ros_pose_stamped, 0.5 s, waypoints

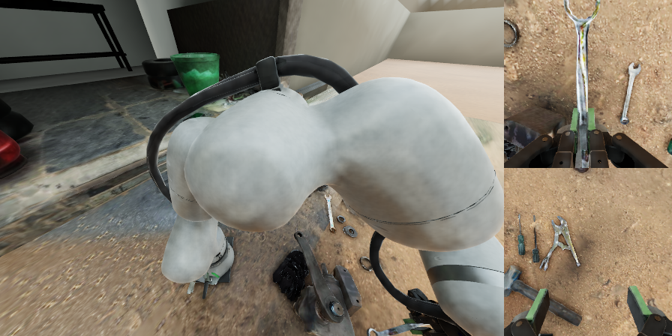R 302 -493 403, 46 0 -89, 1 -100 0, 90. L 572 67 167, 0 0 -100, 17 -99 0, 13. Camera 151 81 714, 0 73 -69, 100 0 0
right_pose: {position: {x: 0.3015, y: -0.4931, z: 0.4029}, orientation: {x: -0.971, y: -0.008, z: -0.238, w: 0.000}}
right_gripper: {position: 0.0904}
left_pose: {position: {x: 0.5717, y: 0.0672, z: 0.1666}, orientation: {x: 0.996, y: 0.086, z: 0.002, w: 0.001}}
left_gripper: {position: 0.0126}

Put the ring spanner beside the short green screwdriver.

right_pose: {position: {x: 0.3016, y: -0.4930, z: 0.4029}, orientation: {x: -0.971, y: -0.008, z: -0.237, w: 0.000}}
right_gripper: {position: 0.0906}
left_pose: {position: {x: 0.5441, y: -0.0186, z: 0.1365}, orientation: {x: 0.998, y: 0.060, z: -0.001, w: -0.002}}
left_gripper: {position: 0.0000}
